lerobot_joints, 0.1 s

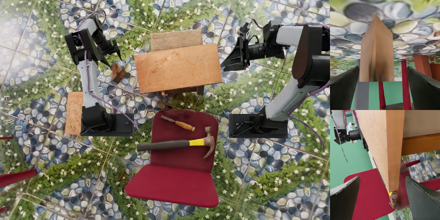R joints -5 116 52 -45 -68 -19, 232 -173 395, -4 94 -35, 1 -35 -94, 68. L joints 15 191 144 -69 7 -10, 348 375 87, -39 -23 -89, 46 -89 3, 73. Camera 0 5 1219, 7 7 -100, 1 -100 -7
{"right_j1.pos": -4.7, "right_j2.pos": 115.9, "right_j3.pos": 52.4, "right_j4.pos": -44.7, "right_j5.pos": -68.4, "right_j6.pos": -18.9, "right_grip.pos": 78, "left_j1.pos": 14.8, "left_j2.pos": 191.0, "left_j3.pos": 144.0, "left_j4.pos": -68.9, "left_j5.pos": 6.7, "left_j6.pos": -10.2, "left_grip.pos": 84}

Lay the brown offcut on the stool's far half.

{"right_j1.pos": -4.5, "right_j2.pos": 116.5, "right_j3.pos": 53.1, "right_j4.pos": -45.2, "right_j5.pos": -68.7, "right_j6.pos": -18.8, "right_grip.pos": 79, "left_j1.pos": 15.0, "left_j2.pos": 193.3, "left_j3.pos": 140.6, "left_j4.pos": -65.4, "left_j5.pos": 5.7, "left_j6.pos": -10.4, "left_grip.pos": 83}
